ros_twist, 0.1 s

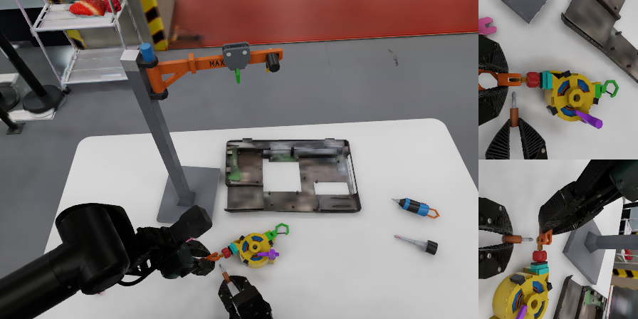R 348 65 32, 72 42 -55, 50 -87 -1, 11. L 399 116 47, 21 -41 -89, -88 -48 1, 17. Camera 144 -2 845, 56 5 -82, 1 -100 -5

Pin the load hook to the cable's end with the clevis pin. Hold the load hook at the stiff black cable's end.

right_twist: {linear: {x: 0.004, y: 0.001, z: 0.003}, angular: {x: 0.00, y: 0.00, z: 0.00}}
right_gripper: {position: 0.000}
left_twist: {linear: {x: 0.000, y: -0.001, z: -0.009}, angular: {x: 0.00, y: 0.00, z: 0.00}}
left_gripper: {position: 0.000}
